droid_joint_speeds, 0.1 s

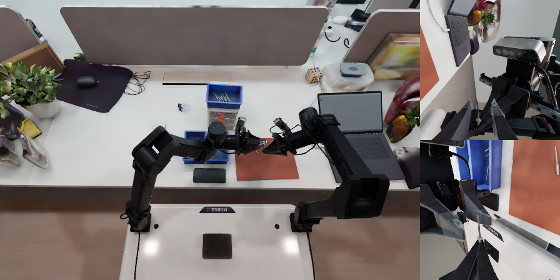R joints 2 79 61 -69 -49 4, 227 -166 177, 0 76 -65, -2 -65 -76, 2. L joints -49 115 58 55 42 -87, 260 -155 177, 0 -100 -2, 1 -2 100, 21. Camera -155 44 937, 49 0 -87, 0 -100 0

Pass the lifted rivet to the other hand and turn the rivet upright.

[0.00, 0.00, 0.00, 0.00, 0.00, 0.00, 1.00, 0.00, 0.02, -0.01, 0.01, -0.02, 0.00, 1.00]
